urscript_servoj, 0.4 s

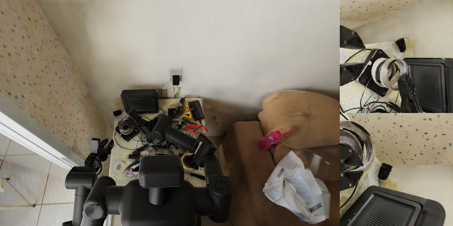R joints -54 -3 66 -81 -57 45 -19, 520 242 104, 50 63 -60, 79 -62 0, 10. L joints 35 19 33 -152 31 63 -11, 357 338 125, 80 -11 -59, -14 -99 0, 26. Camera -87 -43 1302, 48 2 -87, 3 -100 0
servoj([-0.9377, -0.0546, 1.1465, -1.4130, -0.9950, 0.7779, -0.3262]) # right
rq_move(233) # right
servoj([0.6157, 0.3394, 0.5698, -2.6496, 0.5403, 1.0966, -0.1926]) # left
rq_move(193) # left

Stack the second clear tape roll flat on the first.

servoj([-0.9324, -0.0561, 1.1608, -1.4001, -0.9895, 0.7570, -0.3180]) # right
rq_move(255) # right
rq_move(192) # left
